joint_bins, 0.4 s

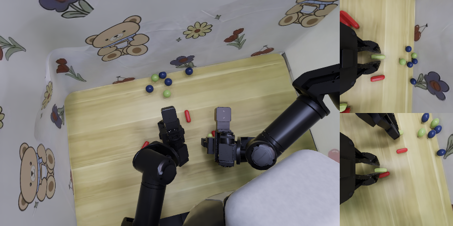R joints -78 -26 131 -133 -137 -47 -71, 249 -57 43, 20 -5 -98, -25 -97 0, 26. L joints 9 10 -21 -121 48 60 54, 372 91 18, 57 0 -82, 0 -100 0, 29. Camera 197 125 956, 21 -5 -98, -22 -97 0

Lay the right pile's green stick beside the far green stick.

134 131 129 138 127 131 134 71 116 134 135 116 169 144 158 83
